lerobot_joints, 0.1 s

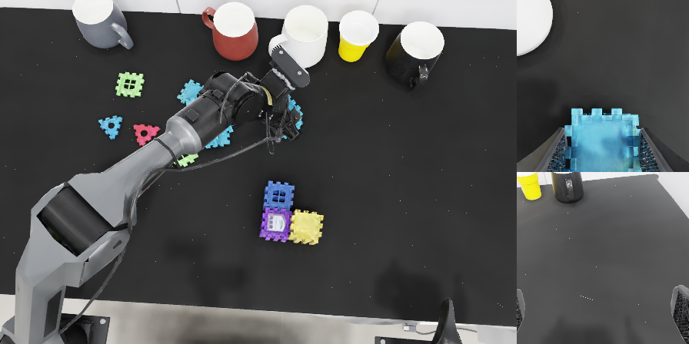R joints -4 -2 -30 -6 64 6, 97 -330 201, 89 -13 -44, -15 -99 -2, 100. L joints -39 128 -108 -5 43 14, 442 -52 60, 36 -39 -85, -74 -67 -1, 49. Camera 98 -28 798, 28 2 -96, 8 -100 0
{"right_j1.pos": -3.6, "right_j2.pos": -2.1, "right_j3.pos": -30.1, "right_j4.pos": -6.1, "right_j5.pos": 64.4, "right_j6.pos": 6.5, "right_grip.pos": 100, "left_j1.pos": -38.9, "left_j2.pos": 127.7, "left_j3.pos": -108.2, "left_j4.pos": -5.1, "left_j5.pos": 43.4, "left_j6.pos": 13.7, "left_grip.pos": 49}

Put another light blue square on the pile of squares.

{"right_j1.pos": -3.6, "right_j2.pos": -2.1, "right_j3.pos": -30.1, "right_j4.pos": -6.1, "right_j5.pos": 64.4, "right_j6.pos": 6.5, "right_grip.pos": 100, "left_j1.pos": -39.2, "left_j2.pos": 128.6, "left_j3.pos": -107.3, "left_j4.pos": -4.5, "left_j5.pos": 42.7, "left_j6.pos": 12.9, "left_grip.pos": 42}
